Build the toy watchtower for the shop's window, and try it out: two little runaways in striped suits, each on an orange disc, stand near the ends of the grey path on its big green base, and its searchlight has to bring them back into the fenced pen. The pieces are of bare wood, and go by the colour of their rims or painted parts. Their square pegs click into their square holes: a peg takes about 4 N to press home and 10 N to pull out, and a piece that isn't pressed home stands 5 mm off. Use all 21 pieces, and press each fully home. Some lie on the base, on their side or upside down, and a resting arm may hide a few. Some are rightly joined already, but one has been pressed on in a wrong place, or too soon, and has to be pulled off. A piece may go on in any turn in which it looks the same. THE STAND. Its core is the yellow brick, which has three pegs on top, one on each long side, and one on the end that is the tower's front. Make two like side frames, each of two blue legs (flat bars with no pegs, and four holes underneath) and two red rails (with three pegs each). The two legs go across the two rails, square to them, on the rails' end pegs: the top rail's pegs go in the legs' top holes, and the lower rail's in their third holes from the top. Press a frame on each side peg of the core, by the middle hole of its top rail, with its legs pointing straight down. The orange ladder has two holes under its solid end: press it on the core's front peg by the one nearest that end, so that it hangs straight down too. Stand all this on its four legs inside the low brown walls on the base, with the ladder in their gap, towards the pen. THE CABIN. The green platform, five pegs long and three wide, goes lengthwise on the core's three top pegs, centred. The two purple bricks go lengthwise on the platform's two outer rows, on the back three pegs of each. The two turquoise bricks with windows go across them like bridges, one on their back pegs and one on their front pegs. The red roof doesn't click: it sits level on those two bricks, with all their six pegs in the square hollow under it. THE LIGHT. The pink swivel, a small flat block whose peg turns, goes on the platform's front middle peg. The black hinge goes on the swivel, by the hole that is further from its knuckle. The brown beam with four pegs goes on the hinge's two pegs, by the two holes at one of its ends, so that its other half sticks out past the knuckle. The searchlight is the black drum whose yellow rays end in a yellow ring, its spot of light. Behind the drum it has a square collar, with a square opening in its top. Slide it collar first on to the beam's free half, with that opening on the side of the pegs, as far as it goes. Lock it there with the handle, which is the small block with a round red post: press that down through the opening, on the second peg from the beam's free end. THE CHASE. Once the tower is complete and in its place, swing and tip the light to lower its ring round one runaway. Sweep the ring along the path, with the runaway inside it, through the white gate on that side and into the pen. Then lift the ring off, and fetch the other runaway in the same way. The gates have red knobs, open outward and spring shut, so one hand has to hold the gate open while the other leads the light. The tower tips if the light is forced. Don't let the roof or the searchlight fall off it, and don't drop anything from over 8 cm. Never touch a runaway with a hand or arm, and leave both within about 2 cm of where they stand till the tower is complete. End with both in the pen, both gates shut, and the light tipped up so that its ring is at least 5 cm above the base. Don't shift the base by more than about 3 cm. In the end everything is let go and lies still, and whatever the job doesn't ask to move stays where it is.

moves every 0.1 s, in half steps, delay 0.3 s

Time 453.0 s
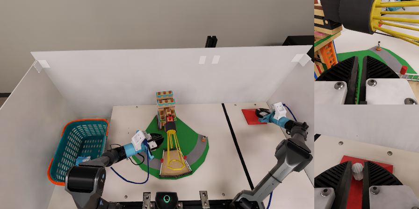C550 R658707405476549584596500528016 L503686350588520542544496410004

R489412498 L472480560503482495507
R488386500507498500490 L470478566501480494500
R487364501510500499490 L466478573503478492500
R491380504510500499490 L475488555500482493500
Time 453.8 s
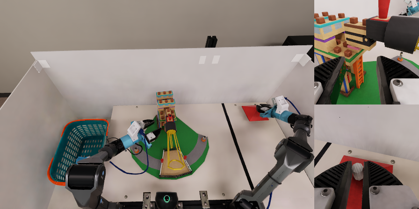C550 R653695405475553581596501529016 L497679365582514556557501418043

R484384499510500499490 L471488557499482494500
R482382498510500499490 L471486562500482493500
R477372495507500500490 L464482572503478492500
R483388494509500501490 L472488556500482493500
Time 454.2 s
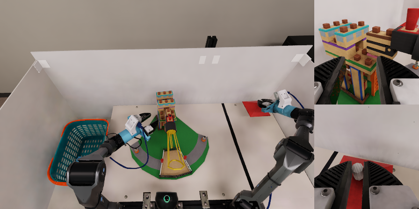C550 R650683405474552581596501529016 L493675375576511564564503423043

R480386494510502499490 L481498533499488494500
R478382493511504497490 L491506514497494498500
R475372494511504497490 L496508507
R483388494511504497490 L497508505
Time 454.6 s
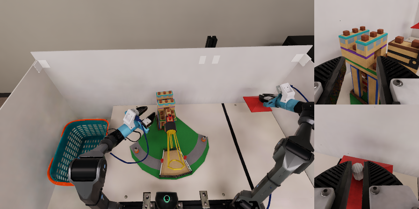C550 R647671405473552581595502530016 L488672384570507571571502430043

R472390492513504499490 L499506506
R460394492513504499490 L500506504
R450388492513504499490 L500504504
R462404493512504500490
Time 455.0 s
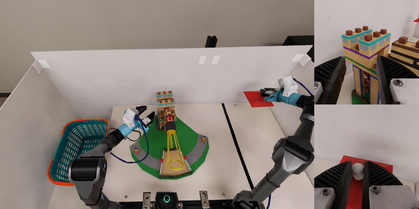C550 R644661406475551582596500529016 L488672385569507572572501430043

R453420492508502503490
R442430492503498502490
R427432492502494501490
R442440492503494502490
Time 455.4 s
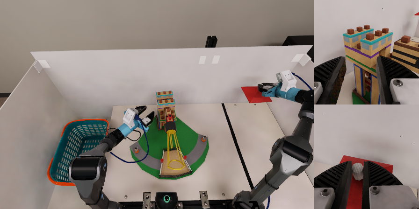C550 R636652406475550583596499529016 L487673385569508572572501431043

R435444490506496501490
R428450490509500501490
R421454491509504501490
R444456495509504501490
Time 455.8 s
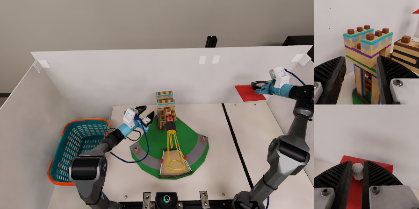C550 R625649407472553580594501533016 L487673386569508572572501431043

R446456496509504501490
R439458495509504501490
R430458494511506502490
R446456496511504502490
